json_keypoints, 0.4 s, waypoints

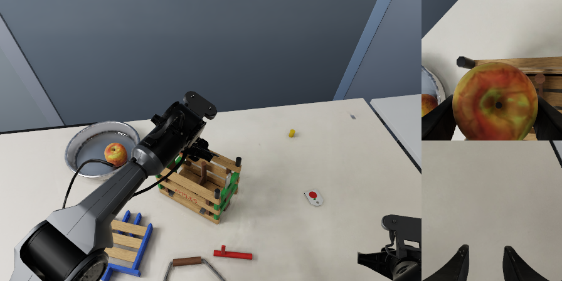R 145 -409 139, 39 -46 -79, -41 -86 30, 28. L 455 26 214, 55 -4 -83, -55 -76 -33, 65. Camera 0 7 746, 65 -7 -76, -10 -99 0
{"right": {"points": [97.9, -353.7, 234.7, 154.7, -388.5, 132.1, 135.1, -430.0, 146.6]}, "left": {"points": [389.0, 30.8, 313.6, 431.4, -6.2, 199.4, 478.7, 58.9, 227.7]}}

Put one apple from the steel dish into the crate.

{"right": {"points": [98.1, -353.5, 234.7, 155.2, -388.1, 132.2, 135.8, -429.5, 146.5]}, "left": {"points": [389.7, 30.6, 275.9, 435.2, -3.6, 163.8, 476.8, 53.4, 188.2]}}
